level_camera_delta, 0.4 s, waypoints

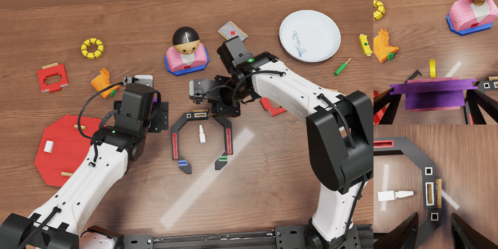R 55 803 327, -42 91 0, 0 0 100, 40. L -119 746 306, 2 76 65, 100 1 -4, 80. Camera 850, -2 94 33, 100 2 0

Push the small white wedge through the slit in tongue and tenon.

R481528496500497500501 L500500500500500500460
